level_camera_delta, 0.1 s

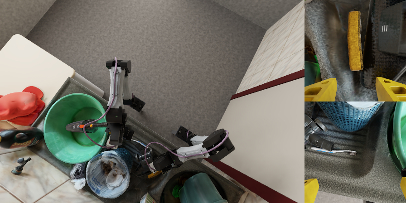R -184 877 -57, -14 91 -38, -94 -1 34, 94. L 58 1026 -272, -24 80 -55, -45 41 79, 43. Camera 1149, 0 99 15, 100 0 0

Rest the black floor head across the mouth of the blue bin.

R500500500 L499495496497499500501
